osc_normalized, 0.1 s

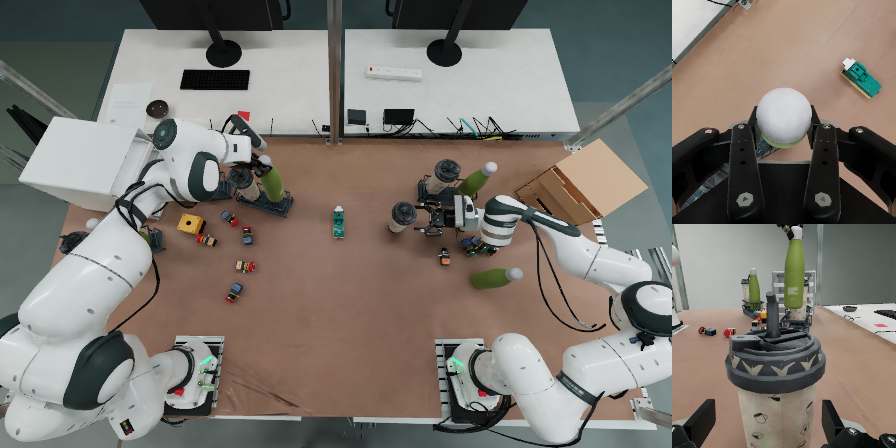R 535 -322 147, 9 98 -18, 99 -10 -3, 88. L 638 223 378, 31 -35 -89, -75 -67 0, 42. Camera 181 -8 1168, 30 -1 -95, 0 -100 1

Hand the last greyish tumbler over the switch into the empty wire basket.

[0.000, 0.000, -0.006, -0.004, 0.003, 0.005, -1.00, 0.001, 0.001, -0.007, 0.000, 0.000, 0.000, 0.95]
